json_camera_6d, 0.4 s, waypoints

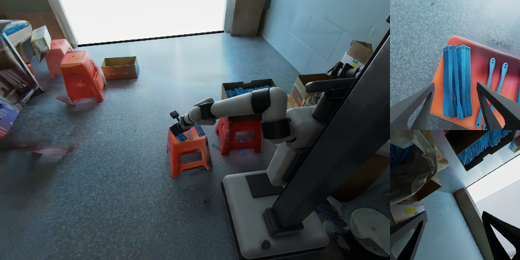R 664 -247 997, -12 -13 98, -87 -46 -16, 90. L -110 4 1373, -30 26 92, 82 -43 39, 68. Camera 1375, 0 -67 -74
{"right": {"position": [0.664, -0.247, 0.997], "rotation": [-0.472, 0.880, 0.059, -0.874, -0.458, -0.164], "gripper": 0.090}, "left": {"position": [-0.110, 0.004, 1.373], "rotation": [-0.494, -0.865, 0.086, 0.817, -0.428, 0.387], "gripper": 0.068}}

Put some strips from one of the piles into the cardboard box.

{"right": {"position": [0.664, -0.247, 0.997], "rotation": [-0.472, 0.880, 0.059, -0.874, -0.458, -0.164], "gripper": 0.089}, "left": {"position": [-0.111, 0.014, 1.395], "rotation": [-0.496, -0.862, 0.104, 0.820, -0.426, 0.383], "gripper": 0.068}}
